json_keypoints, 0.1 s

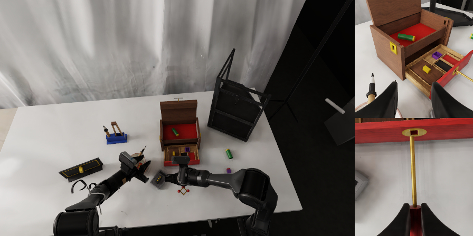R 219 -16 53, 28 3 -96, -3 -100 -4, 13. L 286 147 150, 65 -66 -38, -71 -70 1, 38. Camera -121 25 1057, 56 -4 -82, -9 -100 -1
{"right": {"points": [185.7, -19.7, 167.8, 219.9, 0.3, 53.3, 219.0, -32.8, 52.0]}, "left": {"points": [207.9, 225.7, 195.3, 265.1, 126.2, 149.8, 306.6, 167.4, 149.4]}}

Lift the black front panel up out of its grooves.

{"right": {"points": [182.6, -21.4, 167.8, 216.7, -8.5, 53.0, 216.1, -28.5, 52.3]}, "left": {"points": [207.7, 225.8, 195.1, 264.5, 125.7, 149.7, 307.0, 167.9, 149.4]}}
